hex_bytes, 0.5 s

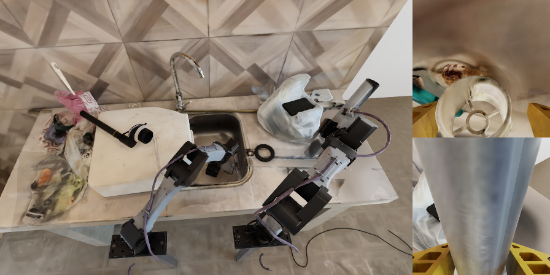R 456 667 486, 30 48 83, 89 17 -42, 42. L 9 1046 525, -21 94 28, -34 20 -92, 78. Camera 908, -2 83 55, 100 3 0

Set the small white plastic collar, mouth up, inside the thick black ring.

800800800800800800FFF80381382E7F77F380E361
